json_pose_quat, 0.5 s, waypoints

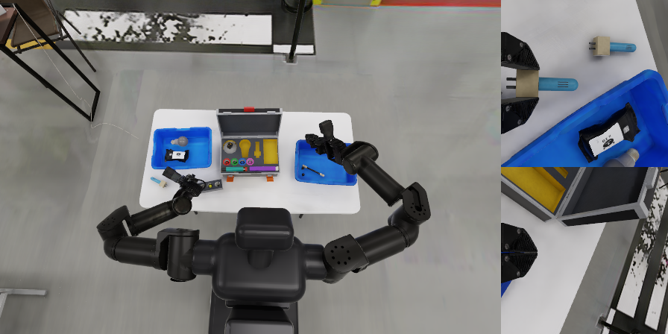R 569 -233 200, 61 37 -71, 52 -86 0, 0. L 342 368 87, 29 34 -89, 88 -46 11, 34. Camera 26 19 1330, 31 2 -95, 5 -100 0
{"right": {"position": [0.569, -0.233, 0.200], "rotation": [0.104, -0.890, -0.248, -0.369], "gripper": 0.000}, "left": {"position": [0.342, 0.368, 0.087], "rotation": [0.069, -0.825, -0.515, -0.221], "gripper": 0.034}}

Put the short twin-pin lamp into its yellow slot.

{"right": {"position": [0.569, -0.234, 0.200]}, "left": {"position": [0.342, 0.246, 0.142], "rotation": [-0.034, -0.882, -0.335, -0.329], "gripper": 0.020}}
